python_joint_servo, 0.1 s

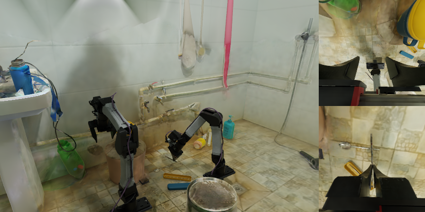R joints 32 98 42 -2 13 16, 305 -152 86, 56 9 -83, 21 -98 3, 5. L joints 11 86 110 -88 5 10, 274 353 402, 46 -1 -89, 0 -100 1, 87. Camera -817 584 958, 83 -45 -32, -48 -88 0
right.servo_j([0.560, 1.703, 0.729, -0.032, 0.219, 0.274])
right.gripper.move(0.005)
left.servo_j([0.190, 1.498, 1.920, -1.529, 0.096, 0.166])
left.gripper.move(0.087)

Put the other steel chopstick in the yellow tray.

right.servo_j([0.654, 1.495, 0.503, 0.118, 0.040, 0.041])
right.gripper.move(0.000)
